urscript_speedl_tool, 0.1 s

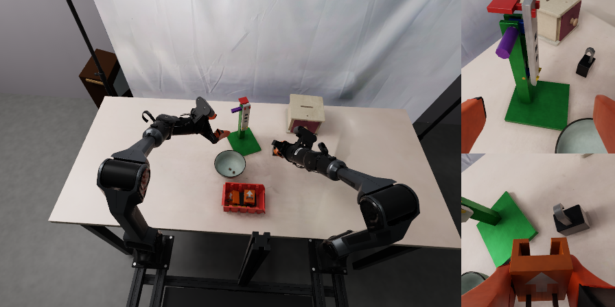R 215 801 538, -26 72 64, 85 49 -21, 39. L -27 728 598, 74 50 45, 52 -1 -85, 90. Camera 943, 2 84 54, 100 -2 0

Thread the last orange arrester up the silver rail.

speedl(in_tool([0.055, -0.051, 0.003, 0.21, 0.40, -0.47]), a=5) # right
rq_move(255) # right
speedl(in_tool([0.000, 0.000, 0.000, 0.00, 0.00, 0.00]), a=5) # left
rq_move(25) # left
